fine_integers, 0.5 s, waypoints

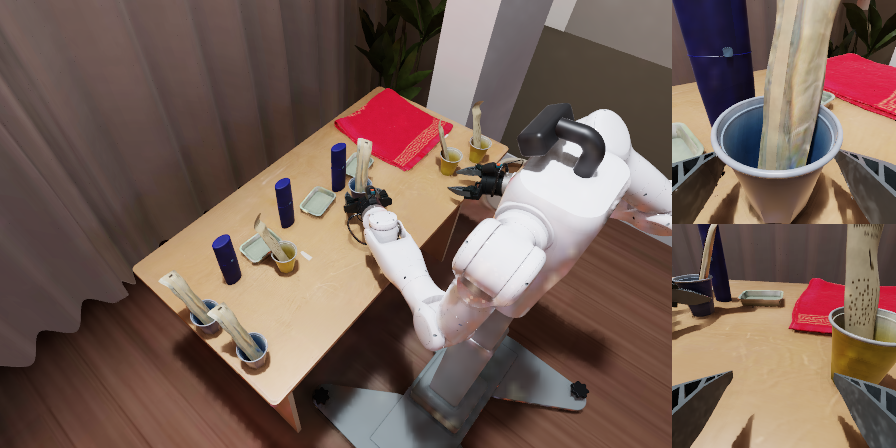R 302 -313 55, 92 19 -34, 20 -98 -1, 80. L 508 -76 43, 76 -55 -34, -59 -81 1, 80. Camera -68 697 1082, 41 -47 -78, -75 -66 0
30179,-31342,5537,-24671,-2424,-17293,8049,50752,-7589,4251,22012,-7084,15436,8038

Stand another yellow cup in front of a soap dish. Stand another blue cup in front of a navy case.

27713,-37947,5557,-25372,-1031,-17719,8100,42259,10600,4556,25240,-1071,17633,8100
